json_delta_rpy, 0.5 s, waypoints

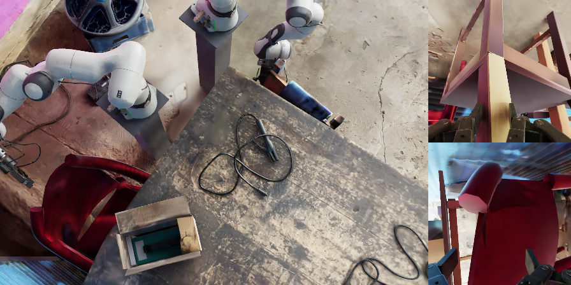R -135 -855 -75, 91 -1 -43, -43 1 -91, 88. L 324 233 -360, 39 -65 -65, 85 53 -1, 39. Camera 671 -555 2015, -15 18 -97, 75 66 0

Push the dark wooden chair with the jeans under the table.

{"right": {"position": {"x": 0.0, "y": 0.0, "z": 0.1}}, "left": {"position": {"x": -7.1, "y": -45.5, "z": 7.1}, "rotation": {"roll": -1.6, "pitch": -1.8, "yaw": 0.1}, "grip": 0.43}}
